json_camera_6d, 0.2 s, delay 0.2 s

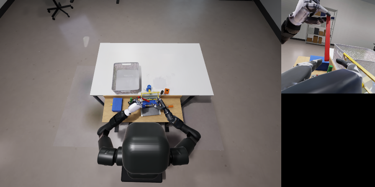R 105 73 998, -98 -18 1, 18 -96 20, 30, tips -17 95 166, -19 143 180, -22 93 113, -40 97 114, -58 100 109. L -10 31 905, 15 -92 37, 86 -6 -50, 11, tips -11 114 154, -11 152 162, 3 107 105, 22 112 108, 41 115 108. Camera 1116, 1 -40 -92
{"right": {"position": [0.105, 0.073, 0.998], "rotation": [0.028, -0.198, -0.980, 0.178, -0.963, 0.200], "gripper": 0.030, "thumb": [-0.017, 0.095, 0.166], "index": [-0.019, 0.143, 0.180], "middle": [-0.022, 0.093, 0.113], "ring": [-0.040, 0.097, 0.114], "little": [-0.058, 0.100, 0.109]}, "left": {"position": [-0.010, 0.031, 0.905], "rotation": [-0.481, -0.394, -0.783, 0.864, -0.059, -0.500], "gripper": 0.011, "thumb": [-0.011, 0.114, 0.154], "index": [-0.011, 0.152, 0.162], "middle": [0.003, 0.107, 0.105], "ring": [0.022, 0.112, 0.108], "little": [0.041, 0.115, 0.108]}}

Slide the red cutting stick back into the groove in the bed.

{"right": {"position": [0.105, 0.074, 0.999], "rotation": [0.029, -0.200, -0.979, 0.177, -0.963, 0.202], "gripper": 0.036, "thumb": [-0.017, 0.095, 0.166], "index": [-0.019, 0.143, 0.179], "middle": [-0.022, 0.093, 0.113], "ring": [-0.040, 0.097, 0.114], "little": [-0.058, 0.100, 0.109]}, "left": {"position": [-0.004, 0.034, 0.893], "rotation": [-0.403, -0.327, -0.855, 0.899, 0.036, -0.437], "gripper": 0.000, "thumb": [-0.011, 0.113, 0.154], "index": [-0.011, 0.152, 0.163], "middle": [0.003, 0.107, 0.105], "ring": [0.022, 0.112, 0.108], "little": [0.041, 0.115, 0.108]}}
